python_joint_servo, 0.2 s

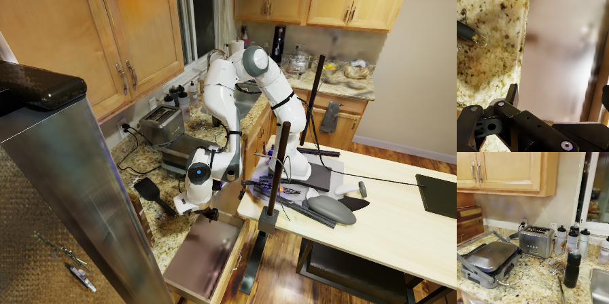R joints 17 36 54 -120 -53 124 8, 236 485 146, 16 -17 -97, -98 -12 -14, 85. Camera -88 961 964, 29 -71 -64, -92 -38 0
arm.servo_j([0.288, 0.623, 0.939, -2.103, -0.925, 2.168, 0.135])
arm.gripper.move(0.085)

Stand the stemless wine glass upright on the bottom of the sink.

arm.servo_j([0.188, 0.606, 0.984, -1.943, -0.802, 1.981, -0.193])
